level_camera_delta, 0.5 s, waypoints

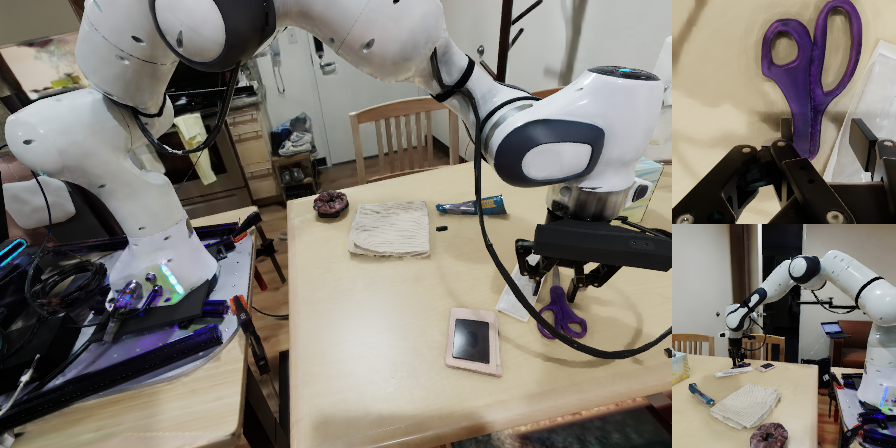R 297 451 406, -3 100 2, -92 -3 40, 46. Camera 471, -9 53 84, 99 17 0

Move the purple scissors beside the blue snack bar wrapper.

R506505495498500498501
